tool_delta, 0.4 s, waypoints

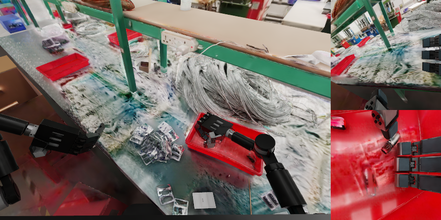R 211 765 490, 7 99 -13, 6 -14 -99, 15, tips -110 -69 128, -95 -93 117, -67 -105 113, -45 -125 111. L -424 570 422, -31 35 89, 95 5 31, 114, tips -111 41 144, -161 174 130, -136 197 129, -109 215 122. Base. Camera 768, -1 72 69, 100 1 0

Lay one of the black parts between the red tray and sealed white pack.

R501499504498500500490t500497498i498499493m505506499r504506497 L500500500500500500500t500500500i500500500m501499500r500500500 B500500500
